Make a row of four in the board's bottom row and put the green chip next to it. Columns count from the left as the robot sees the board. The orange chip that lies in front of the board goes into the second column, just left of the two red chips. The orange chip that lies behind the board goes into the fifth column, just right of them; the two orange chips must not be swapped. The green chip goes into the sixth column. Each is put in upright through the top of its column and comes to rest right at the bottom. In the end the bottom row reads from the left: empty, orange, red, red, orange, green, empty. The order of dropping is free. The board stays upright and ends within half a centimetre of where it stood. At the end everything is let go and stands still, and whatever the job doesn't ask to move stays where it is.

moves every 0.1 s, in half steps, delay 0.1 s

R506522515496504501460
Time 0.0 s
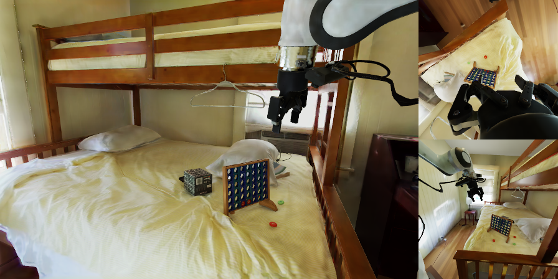C511 R557523392507596529423523440089e648459300

R512544532492508501460
R518566547484518502462
R520578559476526505472
R513568551477526507482
R509566552475530507493
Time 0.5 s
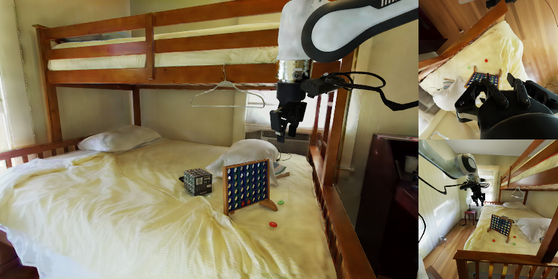C511 R560532397509597521419519445050e645458304

R507564551473532508500
R502550544477528507500
R502552551475530507500
R502556555473532508500
R501552553475530507500
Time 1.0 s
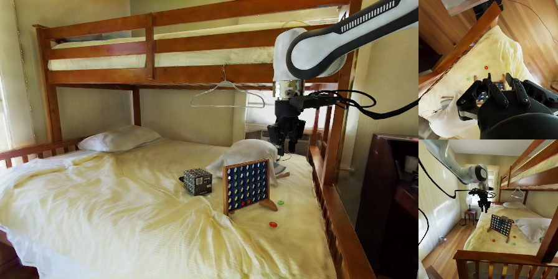C511 R564545405509600504410509457047e638456314

R504558556475530507500
R505562558472532506500
R504556554474530506500
R505560558474530506500
R505564558472532506500
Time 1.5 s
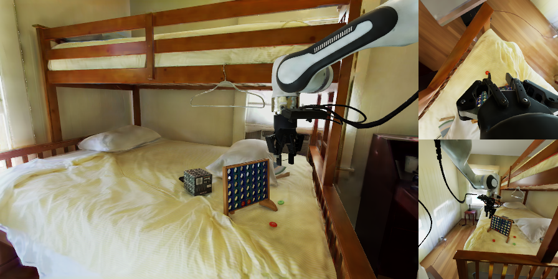C511 R568558414504599485403500475047e631457329

R503558552474530506500
R504562554472530504500
R506566554470532505500
R503560548472530504500
R505564545469530503500
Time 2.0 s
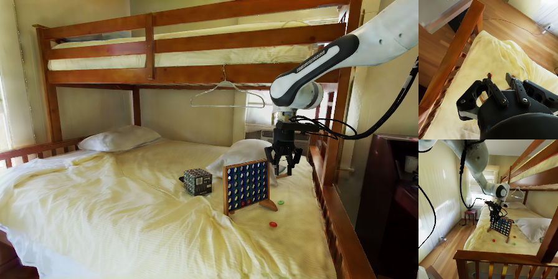C511 R571570422497596472401495491047e626461343

R503566546467532504500
R501558540469528503500
R501562540469530503500
R499568541467532504500
R497558536472530504500
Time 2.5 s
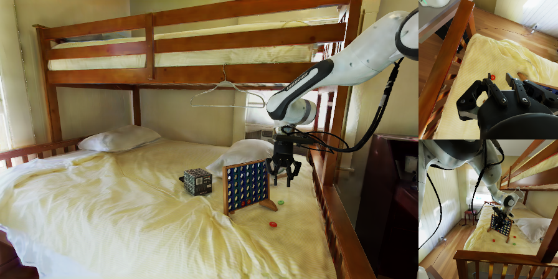C511 R573584429489590458401492510047e622469358

R497564536469530503500
R496570534467532504500
R494556528472528504500
R493564526468532506500
R492566524465534505500
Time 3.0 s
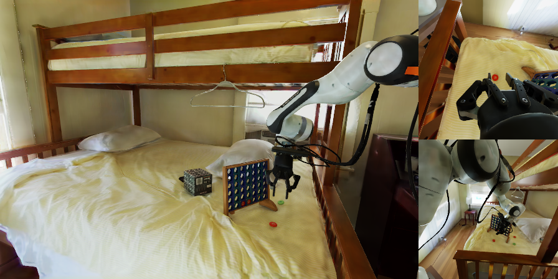C511 R574600434477581446405493530047e620480373

R491550521472528504500
R490550519472526504500
R487546516474524504500
R485540512475522503500
R485534512478520504500
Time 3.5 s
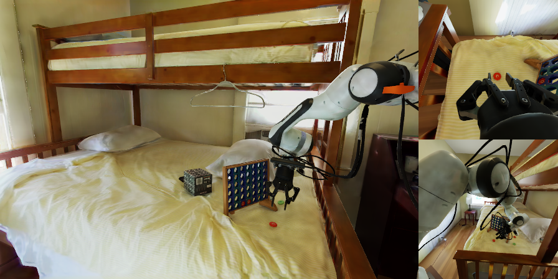C511 R574611435467572439411496545047e620490382

R487520509484516504500
R486512508488512502500
R487506505490508502500
R486504503490506502500
R486504503491506504500
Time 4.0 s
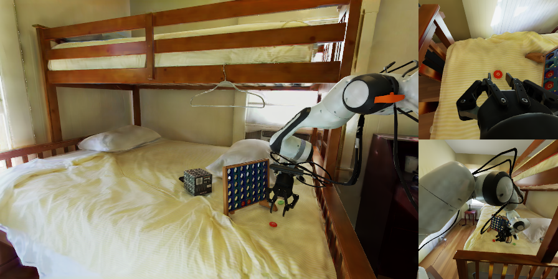C511 R574617436462568438414499551047e620496386

R486506503493506503500
R488508502493508503500
R488506502493506503500
R489502504494506502500
R490496506494506502500
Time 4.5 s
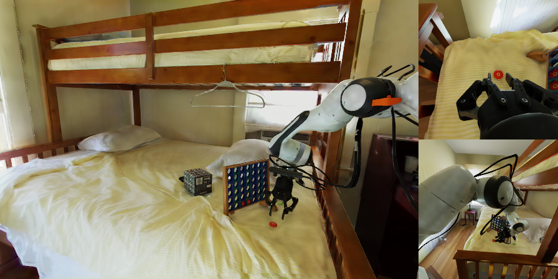C511 R573621435461567436414500552047e620498387

R490492508494506502500
R491490510496506501500
R492490507496506501500
R492490507496504501500
R492492507496504501500
R492492507496504501500
R491492505496504501500
R491492505496504501500
R491492505496504501500
R494492507496504501500
R494492507496504501500
R494492507496504501500
R495492504496504501500
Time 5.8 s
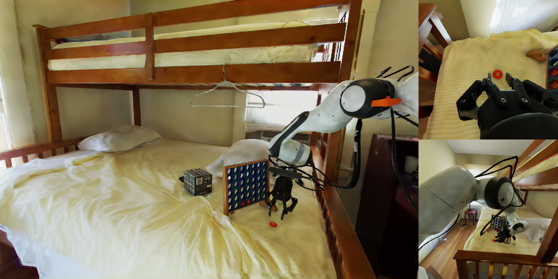C511 R572621435461567437415500552047e620499388

R494494502494504502500
R494494502494504502500
R494494502496504501500
R494492502
R494492502
R494492502
R494492502
R494492502
R497492503
R498494501
R500496500
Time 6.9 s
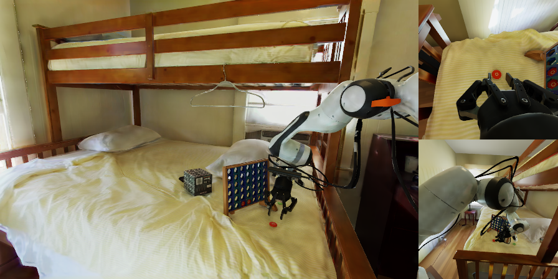C511 R572620436460566437416500554047e620499388

hold
hold
hold
hold
hold
hold
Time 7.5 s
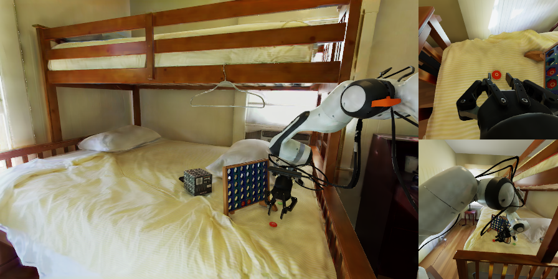C511 R572620436459566436416500554047e620499388

hold
R497504497
R493508494
R492510490501500502500
R495510491
R495512491
R496514489
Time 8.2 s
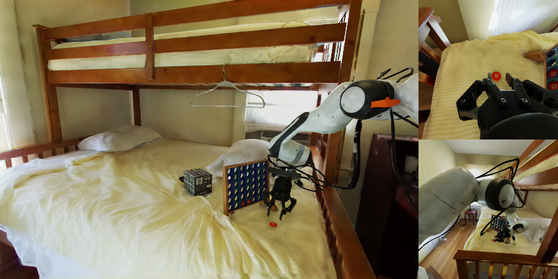C511 R570621435459565436416500554047e620500388

R496516489
R495518487
R495522487505500502500
R496520489
R497524493507500502500
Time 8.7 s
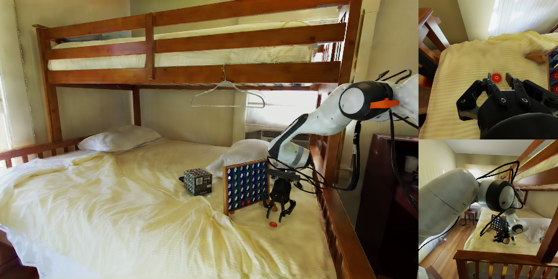C511 R569622433458563435416500554047e620501389

R500524494507498502500
R500524496507498502500
R501524497507498502500
R502524499509498501500
R501522502509498501500
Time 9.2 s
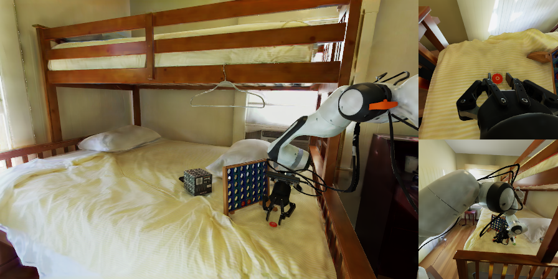C511 R569624432458563434416501554047e620502389

R501520502509498501500
R501516502509498501500
R501514502509498501500
R501514504509498501500
R501512504509498501500
R501512502507498502500
R501512502507498502500
R501512502507498502500
R501512502508498503500
R501512504510498503500
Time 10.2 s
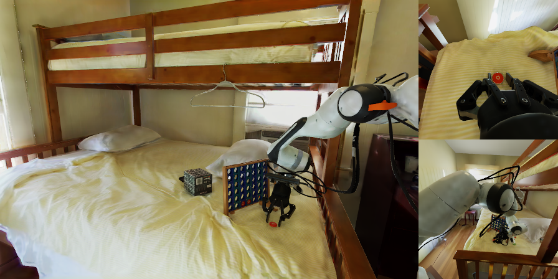C511 R569626432458563434416501554047e620503390

R503510501507498502500
R502508499506498500500
R502508499
R502508499
R502508499
R502508499
R502508499
R503506497
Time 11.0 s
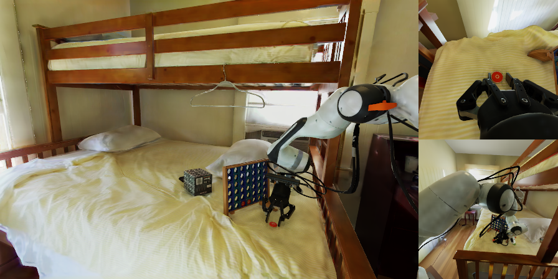C511 R569626433458564436416499554047e619503390

R502504495
R502502495
R503498497
R503498497
R503498497
R503498497
R503498497
R503498497
R503496497
R503496497
R504496499
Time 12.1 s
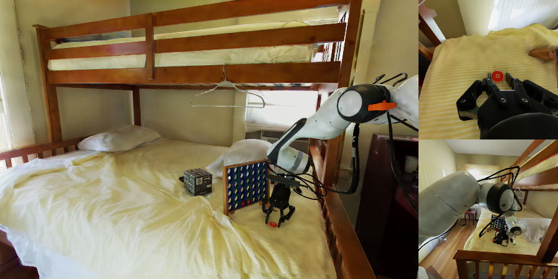C511 R568628432458565436416499554047e619503390

R504494499
R504494499
R504494499500500500460
R504494499500500500460
R504494499500500500460
R504494499500500500468
R504494499500500500469
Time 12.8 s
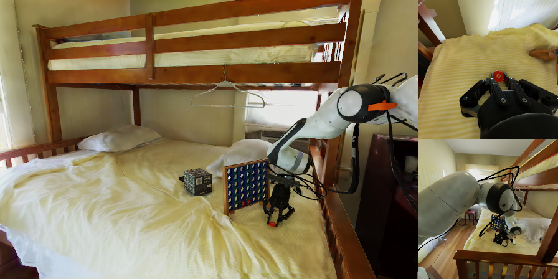C511 R568628432458565436416499554031e619503389

R504494499500500500469
R504494499500500500469
R504494499
R502494499
R502496499
hold
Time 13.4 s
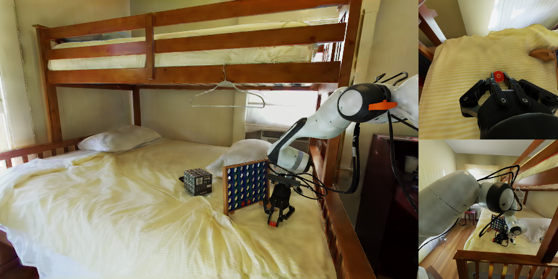C511 R569627432458565436416498554031e619502389

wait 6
R502476510506498500490
R506450521511494500490
R504422528525488499490
R503404531536480499490
R498394529545474495490
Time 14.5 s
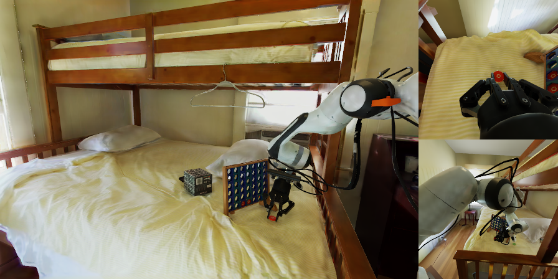C511 R569621436459568439414493551031e620498387

R492392524550472496490
R485392523552472495490
R483392522552472495490
R478390521552472495490
R475388525552472495490
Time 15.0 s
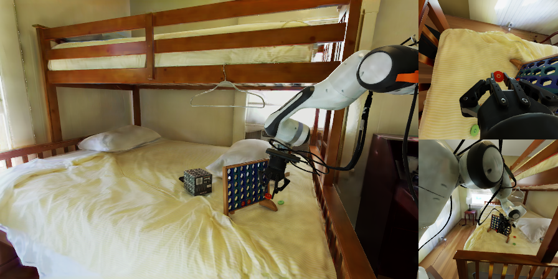C511 R564597443467585459407479531031e619480372

R467386526552472495490
R461386528552472495490
R455390528552472495490
R451396528552472495490
R446404527552472497490
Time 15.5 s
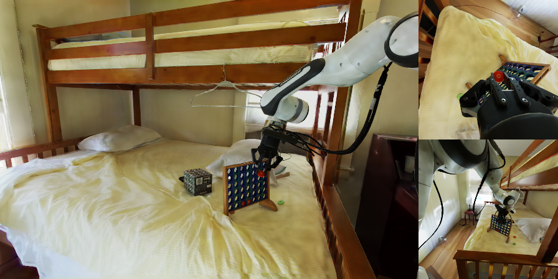C511 R556577448473594481404474510031e619470359

R444412526552472497490
R444424526552472497490
R445432523552472497490
R446446521551472498490
R448454520550472496490
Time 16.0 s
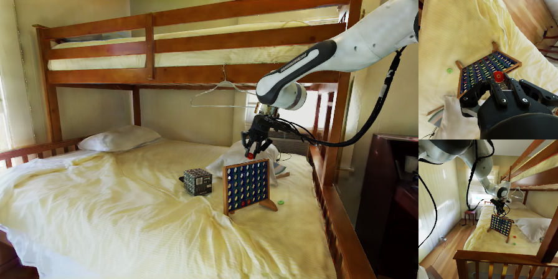C511 R544560453474596508404475486031e620464349

R451470517550470496490
R452480514552470497490
R457496510552470497490
R462506506551472498490
R467520502551472498490
